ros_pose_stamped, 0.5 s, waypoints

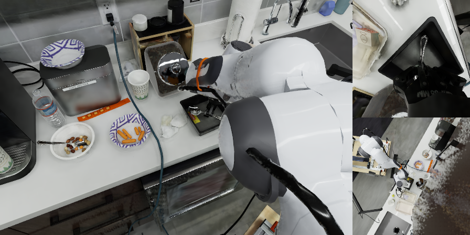R 477 -368 23, 15 9 -98, -47 88 1, 7. Camera 166 107 758, 42 -41 -81, -69 -72 0
pose: {position: {x: 0.4774, y: -0.3678, z: 0.0226}, orientation: {x: -0.243, y: 0.966, z: 0.025, w: 0.085}}
gripper: {position: 0.0068}

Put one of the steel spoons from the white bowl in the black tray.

pose: {position: {x: 0.4845, y: -0.3700, z: 0.0208}, orientation: {x: -0.235, y: 0.967, z: 0.026, w: 0.094}}
gripper: {position: 0.0000}
